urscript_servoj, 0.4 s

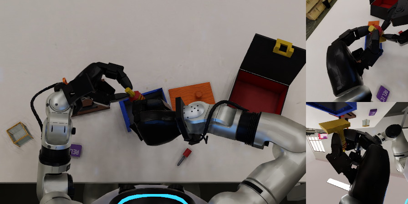R joints -62 -59 81 -25 -89 -13 -23, 263 6 104, 79 35 -51, -54 79 -30, 11, tips 6 76 128, 5 95 124, -40 44 61. L joints -16 19 0 -16 -5 44 -40, 290 44 141, -32 -93 -16, -95 32 5, 9, tips -1 -79 128, 0 -91 130, -41 -42 56. Camera 0 -15 874, 34 0 -94, -2 -100 -1
servoj([-1.0743, -1.0210, 1.4152, -0.4344, -1.5507, -0.2248, -0.3966]) # right
rq_move(225) # right
set_thumb([0.006, 0.076, 0.128]) # right
set_index([0.005, 0.095, 0.124]) # right
set_middle([-0.040, 0.044, 0.061]) # right
servoj([-0.2719, 0.3336, -0.0006, -0.2809, -0.0911, 0.7626, -0.6973]) # left
rq_move(231) # left
set_thumb([-0.001, -0.079, 0.128]) # left
set_index([0.000, -0.091, 0.130]) # left
set_middle([-0.041, -0.042, 0.056]) # left

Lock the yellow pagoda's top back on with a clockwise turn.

servoj([-1.0743, -1.0214, 1.4166, -0.4297, -1.5501, -0.2234, -0.4095]) # right
rq_move(255) # right
set_index([0.005, 0.096, 0.125]) # right
servoj([-0.2778, 0.3354, -0.0016, -0.2711, -0.1040, 0.7445, -0.7059]) # left
rq_move(255) # left
set_index([0.000, -0.092, 0.130]) # left
